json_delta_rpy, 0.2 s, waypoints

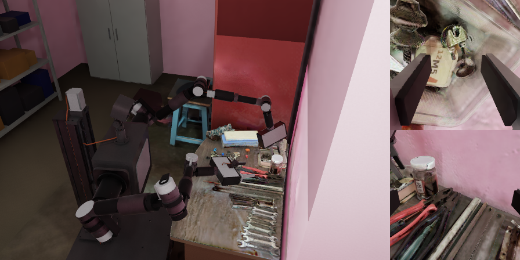R 656 -15 147, 88 41 -22, 42 -91 0, 82. L 827 247 51, 30 -5 -95, 83 51 24, 34. Base. Camera 531 -1170 1146, -9 82 -56, 99 10 0

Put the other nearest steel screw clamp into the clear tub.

{"right": {"position": {"x": 0.0, "y": 0.1, "z": 0.5}, "rotation": {"roll": -0.3, "pitch": -0.1, "yaw": 0.1}}, "left": {"position": {"x": 0.0, "y": 0.0, "z": 0.3}, "rotation": {"roll": -0.7, "pitch": 0.2, "yaw": 0.0}, "grip": 0.40}, "base": {"forward": -1.0, "left": 0.4, "turn_left": 0.1}}
